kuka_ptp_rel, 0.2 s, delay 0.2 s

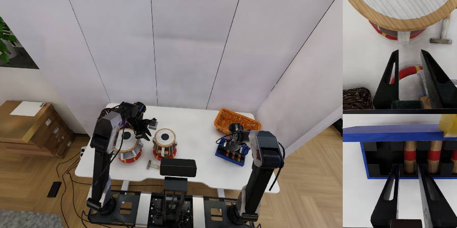R joints 1 115 -59 22 -4 22, 334 -342 68, 20 -7 -98, -38 -93 -1, 25. L joints -15 125 -101 63 -27 77, 336 153 164, -6 -45 -89, -100 8 3, 29. Camera -130 13 928, 65 2 -76, 6 -100 2

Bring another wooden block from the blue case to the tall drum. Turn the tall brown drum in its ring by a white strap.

R: PTP_REL {A1 -0.31, A2 1.88, A3 2.63, A4 -4.69, A5 0.09, A6 -0.46}
R: GRIP(26.0)
L: PTP_REL {A1 -0.82, A2 0.54, A3 2.90, A4 -4.64, A5 -0.18, A6 -0.93}
L: GRIP(29.7)
